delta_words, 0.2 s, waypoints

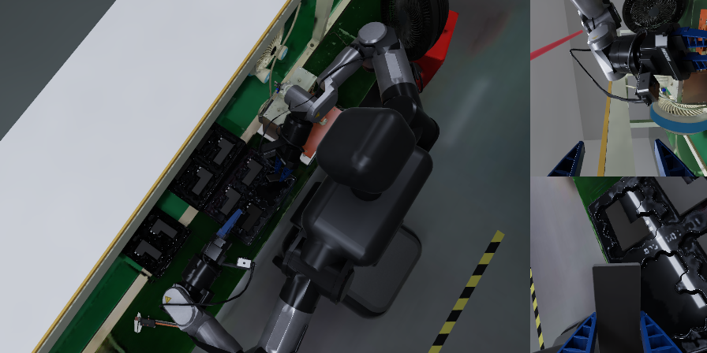R 51 1126 193, -27 71 -65, -47 49 73, 31. L -77 950 52, 56 0 83, -1 100 1, 49. Camera 1341, 0 99 17, 100 0 0

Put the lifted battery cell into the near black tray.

R left 7 down 25 near 12 tipaway 14 ccw 9 tipleft 1 close 11 L left 1 near 2 tipaway 0 open 1
